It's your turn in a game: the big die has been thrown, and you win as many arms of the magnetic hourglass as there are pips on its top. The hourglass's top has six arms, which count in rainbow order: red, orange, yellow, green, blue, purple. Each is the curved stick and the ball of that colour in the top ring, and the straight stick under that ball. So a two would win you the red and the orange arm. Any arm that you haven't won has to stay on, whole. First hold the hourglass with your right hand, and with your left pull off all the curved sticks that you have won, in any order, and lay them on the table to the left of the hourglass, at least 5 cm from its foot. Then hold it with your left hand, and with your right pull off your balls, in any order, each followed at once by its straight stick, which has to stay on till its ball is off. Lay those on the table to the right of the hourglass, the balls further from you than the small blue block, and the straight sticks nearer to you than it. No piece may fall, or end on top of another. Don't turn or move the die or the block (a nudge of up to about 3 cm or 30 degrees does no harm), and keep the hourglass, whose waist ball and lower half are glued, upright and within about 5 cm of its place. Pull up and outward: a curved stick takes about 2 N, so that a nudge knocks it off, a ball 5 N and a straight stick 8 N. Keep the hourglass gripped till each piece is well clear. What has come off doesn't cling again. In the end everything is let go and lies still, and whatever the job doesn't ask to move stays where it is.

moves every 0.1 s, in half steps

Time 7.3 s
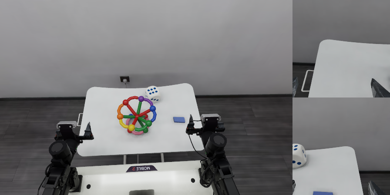C557 R563680339495521598600505504083 L420685331503527596600494499084

R498504500499494486460
R496508500498488472460
R480516497496474442465
R466522494495462420485
R457524489498454406495
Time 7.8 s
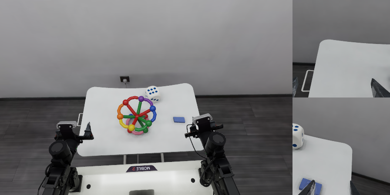C557 R560684339488527596592468521036 L420685331503527596600494499084

R453522489501452400500
R447524488505450398500
R449524489511450400500
R447522488517448403500
R443522490518446405500
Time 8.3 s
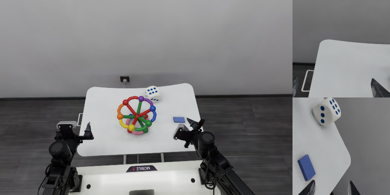C557 R545691335472539588527416546036 L420685331503527596600494499084

R437526490520446407500
R433524489524446411500
R437518490527450422500
R444514492527452430500
R450512495529450430500
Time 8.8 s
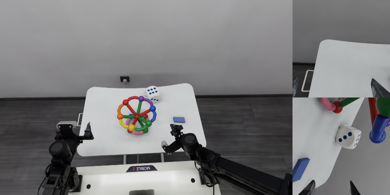C557 R530699331464549579451418528036 L420685331503527596600494499084

R452510495529444426500
R448506495533438424500
R446510492535434422500
R443516490537430422500
R439516490539430422500
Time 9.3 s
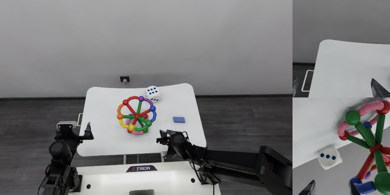C557 R519704328458556571410463476036 L420685331503527596600494499084

R435516490537434430500
R435518490536438436500
R446516492529454454500
R458510495522468467500
R478502501513484483500
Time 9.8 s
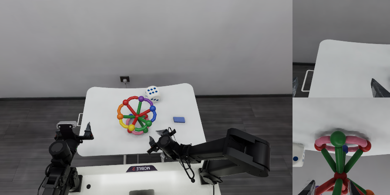C557 R506708326453560565421506438036 L420685331503527596600494499084

R494500502507494492500
hold
hold
hold
R493504510 L502488506498502502460
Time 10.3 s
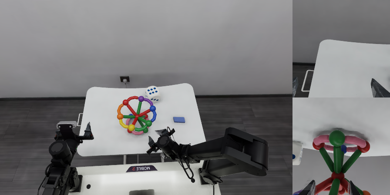C557 R505709326453560565423508437036 L420685331503528596600494499077

R485508519 L505476514494504506460
R467512538502500502500 L512454527489510511462
R452516551502500504500 L520444535485516517481
R449516551504498506500 L535448540478524525493
R453516547504498504500 L545458543472530530500
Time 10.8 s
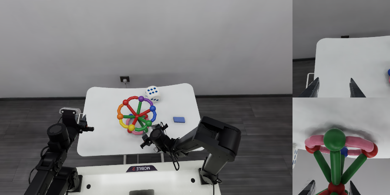C557 R497713336454559567422509438036 L424675338508543590599505488032

R463518542 L551474544464536536500
R470518536 L557482544461538540500
R476518524 L567494541461544540500
R481514519 L572500539461546541500
R487510513 L576508539461546540500
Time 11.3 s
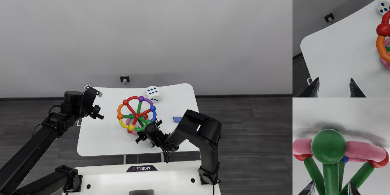C557 R492718343454558567422509438036 L440672351517572567585524452032

R489508511 L580514539463546540500
R494506506 L580520535465546538500
R496502502 L578522531468546534500
R498500498498498502464 L570520529470542530500
R498500498498498502464 L566520526472540528500
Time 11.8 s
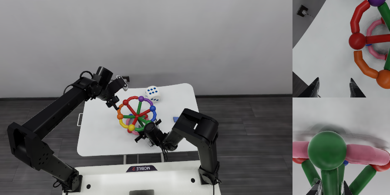C557 R491719345454558567422509438019 L459676362515591539555526421032

R498500498498498502478 L563518522474538524500
R498500498500498502483 L559518520476534522500
R498500498500500500483 L555516518479528519500
R498500500500500500483 L553516516483524517500
L541512511485518513500
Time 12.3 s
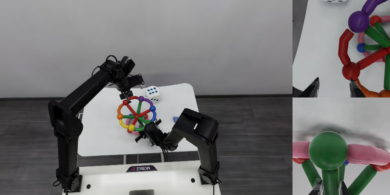C557 R491718345453558567422509438017 L474680370508597523532519407032

L532508506489514509500
L512502497494508506500
L503500492496504502500
L499496492
L498496494
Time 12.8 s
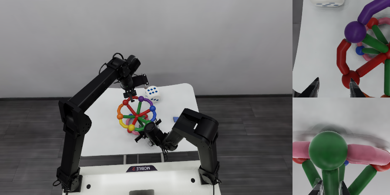C557 R491718345453558567422509438017 L477681371507598519528517405032

L498496494
L498496494
L498498494
L500500496
hold
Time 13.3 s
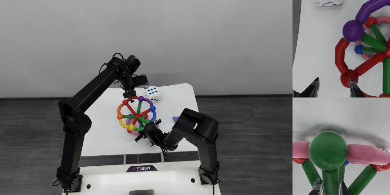C557 R491718345453558567422509438017 L477681371507598518527516405032

hold
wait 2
L502508500
L504518500
L510536505504502496500
L513548509506504494500
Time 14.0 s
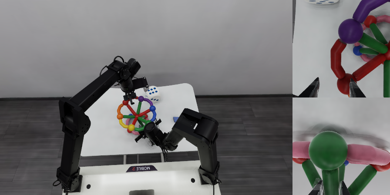C557 R491718345453558567422509438017 L477686370507598518526515405032

L515546513506504494500
L515538515506504494500
L511528513504502496500
L509524511
L505518508
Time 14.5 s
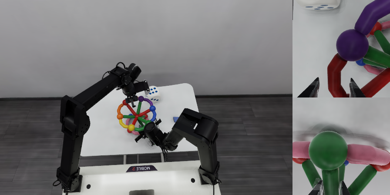C557 R491718345453558567422509438017 L479694372510597520525517405032

L504518506
L504512504
L502510504
L502508502500500500467
L502508502500500500467
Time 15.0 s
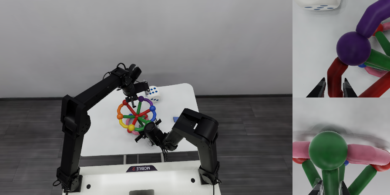C557 R491718345453558567422509438017 L479695372510597520525517405017

L502506502500500500482
L502506502500500500485
L500506500500500500485
L500504500500500500485
L500498502
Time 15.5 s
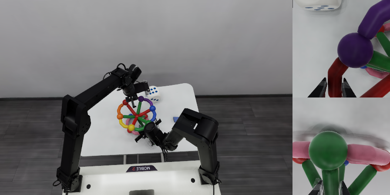C557 R491718345453558567422509438017 L479695373510597521525518405016

L500494504
L497484508
L495476512
L493462512
L493450512
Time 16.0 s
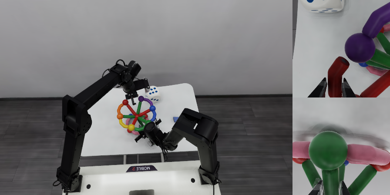C557 R491718345453558567422509438017 L480690375511597520525517405016

L494458504
L494468498
L492484497
L494492500
L496496502
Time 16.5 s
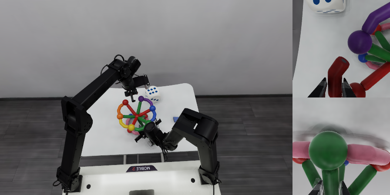C557 R491718345453558567422509438017 L479685374510597520525517405016

L496498502
L496498502
L496498502
L498498502
hold
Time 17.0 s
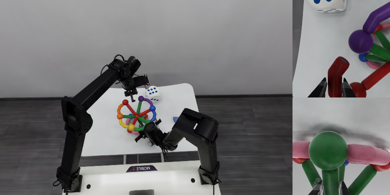C557 R491718345453558567422509438017 L479685375510597520525517405016

hold
hold
L489496491500498500490
L477494482498494498490
L456488465498486496490
L441484450498478494490
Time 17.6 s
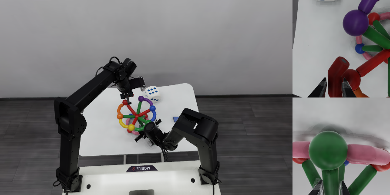C557 R491718345453558567422509438017 L472685369508598519530515406016

L430486437496464494490
L426494431497454492490
L425510425495442492490
L425520423493432489490
L429536423493424489490
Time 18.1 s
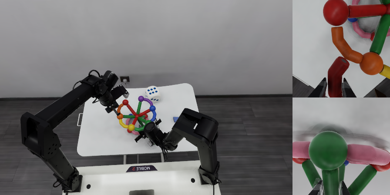C557 R491718345453558567422509438017 L453687350505599516566509425016

L435548421493418491490
L445566424495416492490
L451580429495416492490
L462594433496424494490
L472604436498428494490
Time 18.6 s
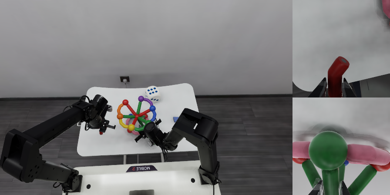C557 R491718345453558567422509438017 L441705329500599511597502477016

L480606445500442494490
L483602451502452496490
L490582469504468496490
L495568484504480498490
L500550498504490498490
